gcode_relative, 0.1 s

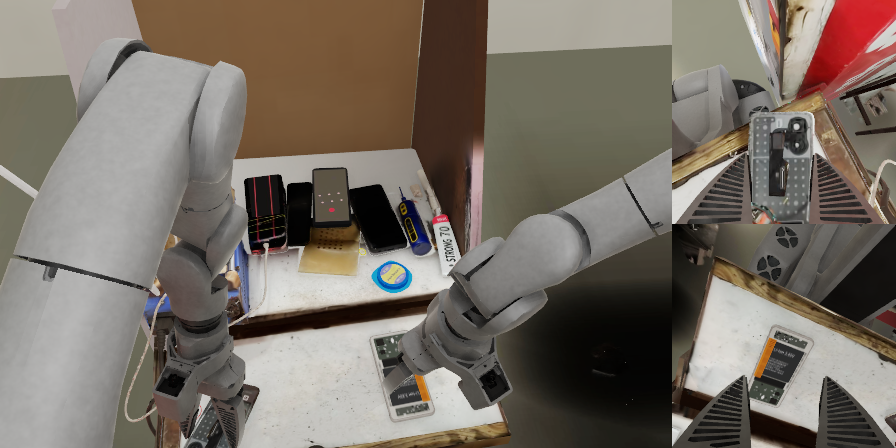R 388 -73 96, 27 16 -95, -51 86 0, 83. L 336 238 28, -22 9 -97, 37 93 0, 69. Camera -64 49 906, 69 -2 -73, -5 -100 -2

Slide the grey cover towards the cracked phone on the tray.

T1 G91 G1 X0.0 Y0.0 Z0.0 A0.0 B0.0 C0.0 S84.2
T2 G91 G1 X2.8 Y-5.6 Z0.2 A-0.1 B0.0 C1.5 S65.0
